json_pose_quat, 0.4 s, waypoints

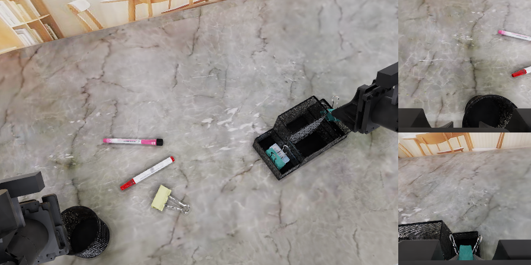R 419 -404 76, 80 33 -49, 27 -94 -20, 18. L 315 228 100, 57 -2 -82, -4 -100 0, 38. Camera 147 1 742, 42 -12 -90, -27 -96 0
{"right": {"position": [0.419, -0.404, 0.076], "rotation": [0.155, -0.861, -0.069, -0.480], "gripper": 0.018}, "left": {"position": [0.315, 0.228, 0.100], "rotation": [0.005, 0.954, -0.017, 0.299], "gripper": 0.038}}

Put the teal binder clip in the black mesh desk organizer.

{"right": {"position": [0.420, -0.402, 0.067], "rotation": [0.164, -0.858, -0.065, -0.482], "gripper": 0.000}, "left": {"position": [0.321, 0.230, 0.087], "rotation": [0.001, 0.953, -0.018, 0.303]}}
